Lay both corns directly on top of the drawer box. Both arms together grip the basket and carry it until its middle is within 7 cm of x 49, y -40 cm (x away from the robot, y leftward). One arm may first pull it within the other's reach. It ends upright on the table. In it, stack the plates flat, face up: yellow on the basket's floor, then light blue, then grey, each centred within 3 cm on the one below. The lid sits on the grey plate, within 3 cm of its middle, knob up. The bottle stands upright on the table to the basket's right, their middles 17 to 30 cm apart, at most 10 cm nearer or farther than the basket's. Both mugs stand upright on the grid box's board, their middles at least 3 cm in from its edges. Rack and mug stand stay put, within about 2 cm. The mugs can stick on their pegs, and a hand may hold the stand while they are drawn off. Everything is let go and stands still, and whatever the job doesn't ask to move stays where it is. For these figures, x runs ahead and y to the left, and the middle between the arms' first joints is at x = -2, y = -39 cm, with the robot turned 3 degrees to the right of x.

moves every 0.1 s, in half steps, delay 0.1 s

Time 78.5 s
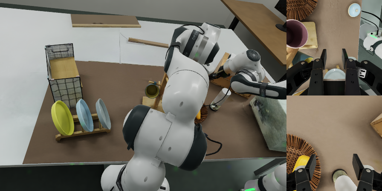C547 R645694476496588547592486535066e708610348 L571667408490598483495482402034e531607311

R469536434510514504500 L437488484490532507500
R472540434510516504500 L432490484490534507500
R470546430511518505500 L421490484489538509500
R476540438509514506500 L438492487490532507500
R478544437509514506500 L435494490490534507500
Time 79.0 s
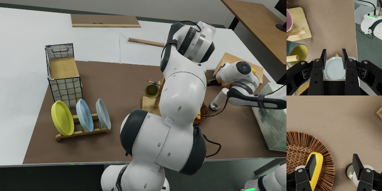C547 R639701467500586551596485525066e707609345 L558665404481596479485476404034e530607308

R480546434509516506500 L429496490489536509500
R477554428509518506500 L419496489486538509500
R480544437507512504500 L438498493489532506500
R482548435507512504500 L433498494489534506500
R485552435507514504500 L428500497487536507500
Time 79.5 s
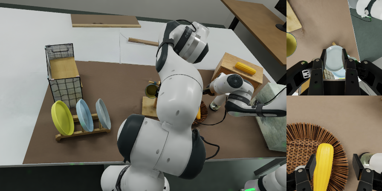C547 R633709457504584555598486515066e706609344 L543664401471593477473469409034e528607305

R485562430507516504500 L416500494485538510500
R489554439506514503500 L435502498487532507500
R491552444504514501500 L434504500487532507500
R489550448503514500500 L428506503487536507500
R488554446503514500500 L418506504487538510500
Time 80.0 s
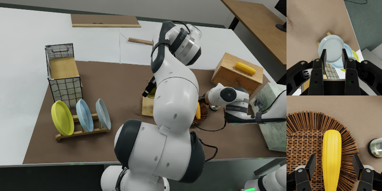C547 R630717448508581558599487504066e704609343 L528665399461588475464460416034e527607302

R491548455503510500500 L436506508489534506500
R495536468 L435510515492534506500
R502524480 L430512521490536507500
R507514487 L417514523489538509500
R507512487 L435514521492534506500
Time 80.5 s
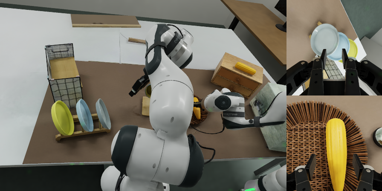C547 R628722443510580560599488499066e703610345 L511666397449582475455450426034e526607298

R507512487 L434516522490534504500
R507512487 L430516524490536507500
R505510489 L418516527489538509500
R504506493 L437514525490534507500
R503502497 L435514524489534506500
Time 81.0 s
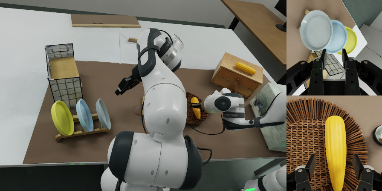C547 R628723442511580559599488499066e703610345 L497668398441578478450444434034e524607296

L433512527490536507500
L430512527489536509500
L437512525489534506500
L447510524490530504500
L458508523492528503500
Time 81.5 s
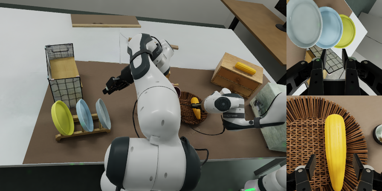C547 R628724442511580559599487499066e703610345 L483671399434573482446437445034e523607293

L465504525493524504500
L474502525494522503500
L479500524494522503500
L482500524494520500500
L483500523494520500500
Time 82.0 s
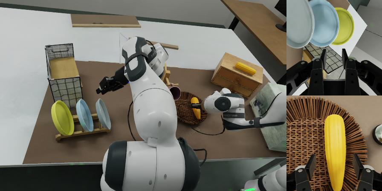C547 R629724442511580559599487499066e703610345 L477672400430570484445434450034e523608292

L483500523494518500500
L485500524494518500500
L491498524494516500500
L496496524496516499500
L499496524496514499500
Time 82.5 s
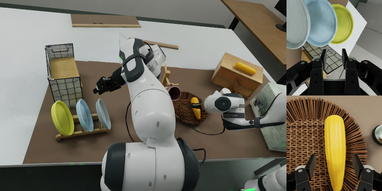C547 R629723442511580559599487499066e703610345 L474673400429569485444432453034e522608292

L500496523497514500500
L500496523497514500500
L500496523499514499500
L502496518497510497500
L503496511497506500500
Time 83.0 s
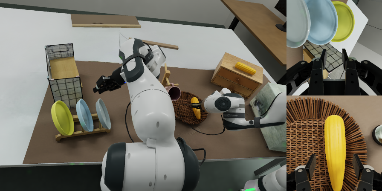C547 R629723442511580559599487499066e703610345 L473673402429569488441432455034e523608292

L503496506
L504496504
L501496504
L500498503
hold
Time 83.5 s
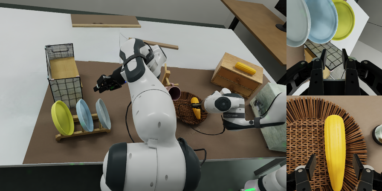C547 R629723442511580559599487499066e703610345 L474673403428569489441432457034e523608292

hold
hold
hold
hold
hold
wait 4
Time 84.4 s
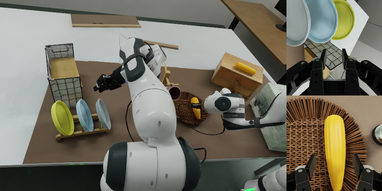C547 R629723442511580559599487499066e703610345 L474672403428569489441432457034e523608292

hold
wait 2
R502516510 L480500483
R505532521499502501500 L460502470
R505546532 L437506456
R502560538497504503500 L424510443
